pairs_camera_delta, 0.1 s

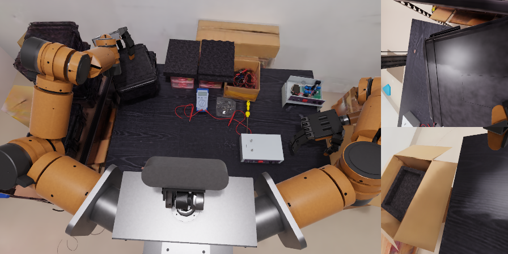R 613 106 1123, 33 74 59, 69 24 -68, 114, tips -94 -59 161, -150 -178 144, -126 -199 141, -37 -90 44, -19 -109 36. L -346 -372 1217, 42 68 60, -77 -9 63, 114, tips -97 59 160, -151 179 142, -127 201 139, -37 91 42, -18 109 35. Camera 1194, -1 -42 -91

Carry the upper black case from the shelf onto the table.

R: position x=+0 y=+0 z=+0 grip=-1 index index_x=+0 index_y=+0 index_z=+0 middle middle_x=+0 middle_y=+0 middle_z=+0 ring ring_x=+0 ring_y=+0 ring_z=+0 | L: position x=+5 y=+6 z=-4 rotation rx=+0.0 ry=-0.3 rz=-0.7 grip=-1 thumb thumb_x=+0 thumb_y=+0 thumb_z=+0 index index_x=+0 index_y=+0 index_z=+0 middle middle_x=+0 middle_y=+0 middle_z=+0 ring ring_x=+0 ring_y=+0 ring_z=+0
